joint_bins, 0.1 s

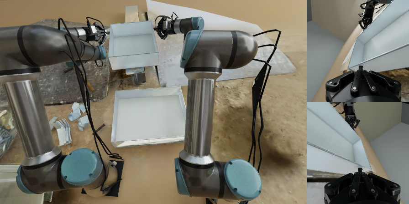R joints 89 -40 73 -175 -39 93, 850 75 212, 51 77 -39, 63 -3 77, 0. L joints 101 -49 89 -189 -133 -100, 790 368 218, 74 -54 -39, -59 -25 -77, 0. Camera -111 -8 766, 58 7 -81, 8 -100 -3

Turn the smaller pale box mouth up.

128 128 128 128 128 128 0 128 128 128 128 128 128 1
